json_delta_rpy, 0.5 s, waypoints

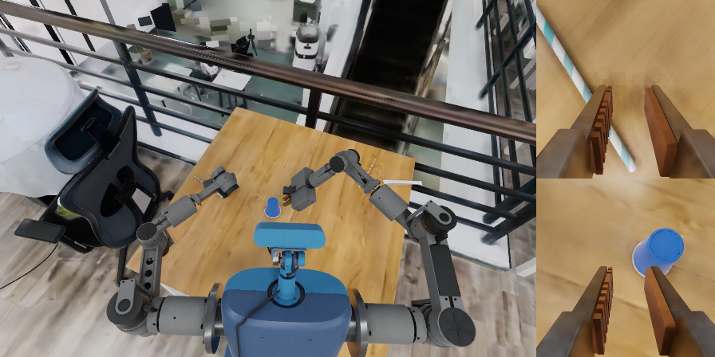R 439 -10 169, 0 53 -85, 100 0 0, 18. L 577 281 25, 35 13 -93, 37 -93 0, 18. Camera -121 35 1138, 57 2 -82, 4 -100 0

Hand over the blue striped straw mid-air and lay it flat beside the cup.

{"right": {"position": {"x": 0.1, "y": 0.0, "z": 0.0}}, "left": {"position": {"x": -9.4, "y": 22.6, "z": 8.8}, "rotation": {"roll": 2.1, "pitch": -4.3, "yaw": 27.7}}}
